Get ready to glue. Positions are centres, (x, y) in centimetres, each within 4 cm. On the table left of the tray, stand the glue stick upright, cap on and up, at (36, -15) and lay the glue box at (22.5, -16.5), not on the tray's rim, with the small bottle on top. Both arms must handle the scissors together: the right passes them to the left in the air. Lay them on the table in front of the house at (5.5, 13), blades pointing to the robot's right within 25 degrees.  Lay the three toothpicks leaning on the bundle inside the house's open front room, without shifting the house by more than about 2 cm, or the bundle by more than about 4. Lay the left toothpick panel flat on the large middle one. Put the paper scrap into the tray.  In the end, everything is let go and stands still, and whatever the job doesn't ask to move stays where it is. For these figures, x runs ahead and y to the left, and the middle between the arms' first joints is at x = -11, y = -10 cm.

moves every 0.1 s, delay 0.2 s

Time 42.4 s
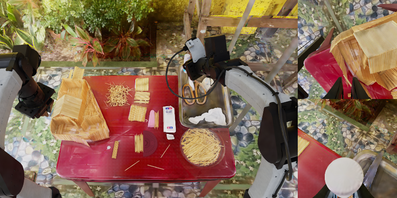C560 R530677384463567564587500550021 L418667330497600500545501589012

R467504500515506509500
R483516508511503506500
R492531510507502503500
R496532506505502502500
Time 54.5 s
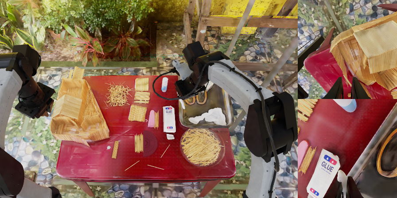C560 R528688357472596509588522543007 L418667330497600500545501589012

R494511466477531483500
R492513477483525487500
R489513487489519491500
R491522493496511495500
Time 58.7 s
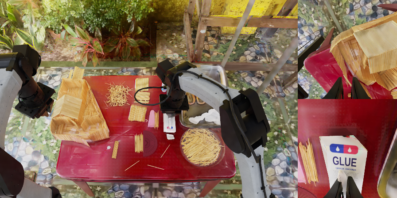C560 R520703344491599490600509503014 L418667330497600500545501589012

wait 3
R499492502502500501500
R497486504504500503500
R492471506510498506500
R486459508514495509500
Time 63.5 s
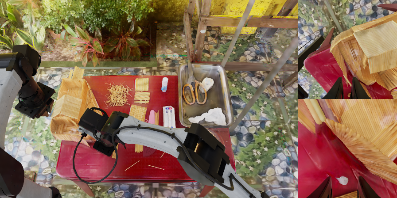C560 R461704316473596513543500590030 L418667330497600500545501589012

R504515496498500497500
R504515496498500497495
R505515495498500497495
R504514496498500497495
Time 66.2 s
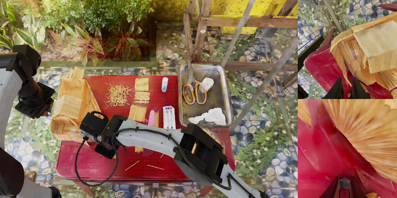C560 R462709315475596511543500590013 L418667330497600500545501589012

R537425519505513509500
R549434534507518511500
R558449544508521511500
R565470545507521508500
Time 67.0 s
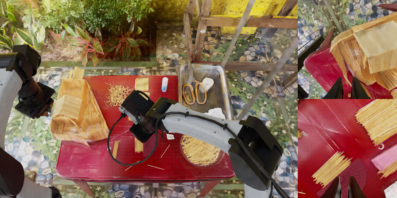C560 R499694328478595521569500572012 L418667330497600500545501589012

R563477542508518507500
R564479542508518506500
R564480542508517505500
R557480540509516506500
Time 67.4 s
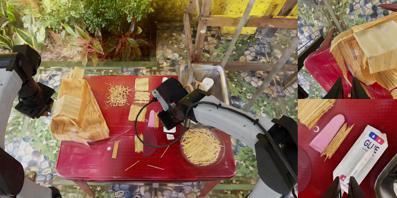C560 R520692338481594528583500556012 L418667330497600500545501589012

R550481539510514506500
R533490533511509506500
R520500528511505505500
R507511517509501504500
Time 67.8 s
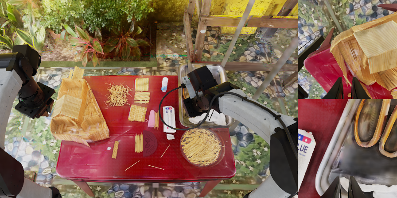C560 R544693351487592536594499534012 L418667330497600500545501589012

R499519511507499504500
R496519508504498503500
R496517506502498502500
R497510505502499501500
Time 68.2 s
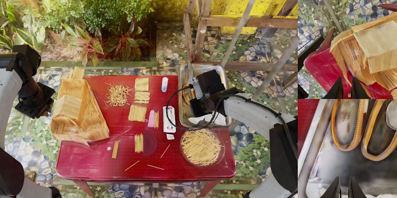C560 R547701351487591539595499532012 L418667330497600500545501589012

R498506504501499501500
R498502504
R497498505
R497495505502499502500
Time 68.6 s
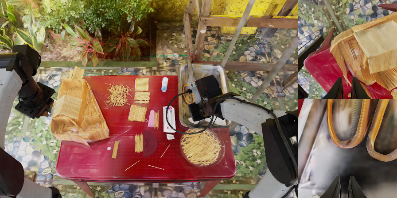C560 R547706351488592537595499533012 L418667330497600500545501589012

R497495505503499502500
R497495505502499502518
R497494505502499502518
R498494505502499501510
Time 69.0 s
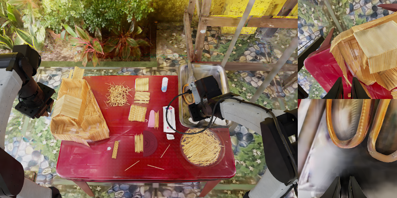C560 R547706351488592537595499533019 L418667330497600500545501589012

R498494505
R498494505
R498494505
R499494504
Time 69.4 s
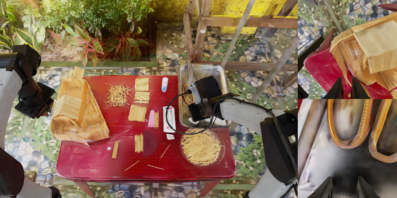C560 R546706351487592537594500533029 L418667330497600500545501589012

R499495504
R499497502
R499497501
R500498500
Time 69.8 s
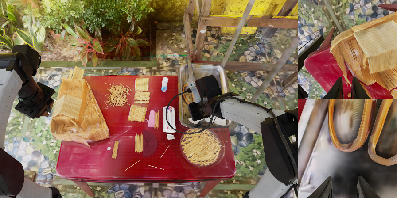C560 R546705352487591538594500534029 L418667330497600500545501589012

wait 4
R499492502503500501500
R499485505505500502500
R499468514512503504500
R500457522517505506500
R504462533518512506510
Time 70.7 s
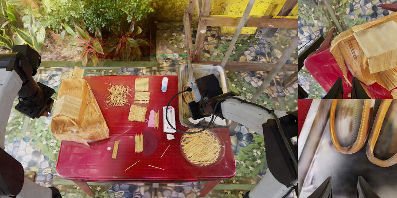C560 R546703353486590541594500534029 L418667330497600500545501589012

R510473541516518506510
R510491533510516503509
R509502523505511501500
R506510511500507499500
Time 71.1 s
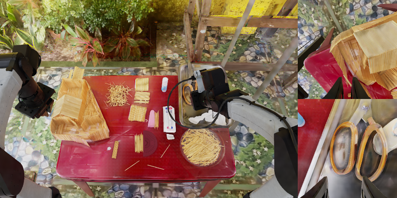C560 R546689363484580559597501524040 L418667330497600500545501589012

R505511506499505499500
R504509505499504499500
R504508504499504499500
R504508504499503499500
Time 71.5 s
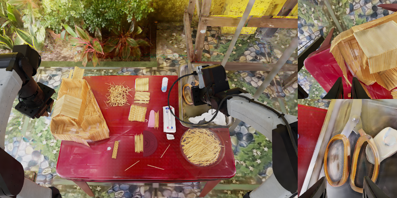C560 R547690364486579560598501522042 L418667330497600500545501589012

R504508504499503499500
R504508503499503499500
R502504502
R501501502
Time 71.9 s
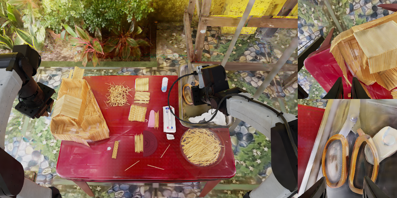C560 R548691365487580559598501520042 L418667330497600500545501589012

hold
hold
hold
hold
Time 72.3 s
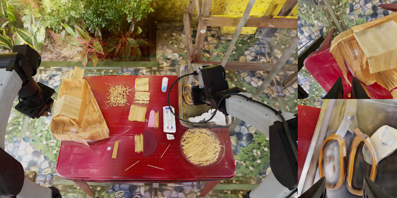C560 R548692365489580559598500518042 L418667330497600500545501589012

hold
R499504505502503501500
R499507511503506502500
R498516515503508502500
R497522516503508501500
R497523512502505501500
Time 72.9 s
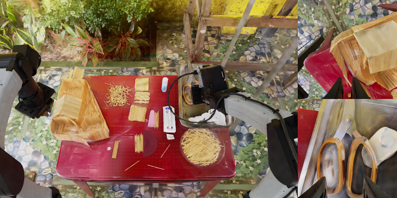C560 R548694367490579561599501515042 L418667330497600500545501589012

R496520508502502500500
R496516503501500500500
R497517499499499499500
R498514496
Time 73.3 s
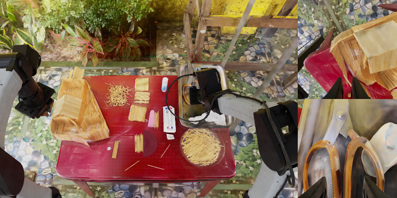C560 R548702371494579562600501509042 L418667330497600500545501589012

R498510494
R498506494
R498505494
R499505494499499499492
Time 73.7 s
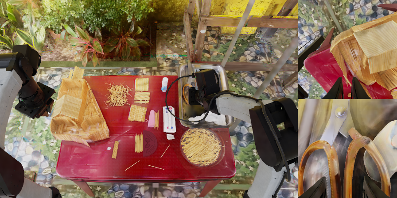C560 R548704372494579561600501509042 L418667330497600500545501589012

R499505494499499499492
R499506493498499499484
R500505494498500499484
R500503496499500499484
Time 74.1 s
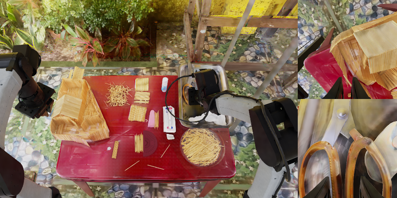C560 R548705371493579561600501510029 L418667330497600500545501589012

R501502497499500500485
R501502497499500500492
R501502497499500500492
R501502497499500500492
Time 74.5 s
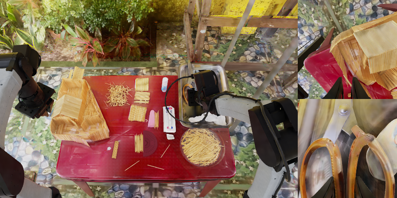C560 R548705371494579561599500510023 L418667330497600500545501589012

R501502497
R501502497
R501502497
R501502497
R501502497
R501502497
R501502497
R501497496
R501491496
R503482492497500499490
R504474489495500498490
R506458481493501498490
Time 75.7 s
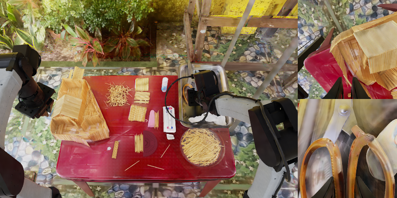C560 R548705371494579561599500510023 L418667330497600500545501589012

R507445477493502497490 L500500501
R498425476499503499490 L506500503501502500500
R488410479505503501490 L511499505502504500500
R468425473510501504490 L526497509503510501507
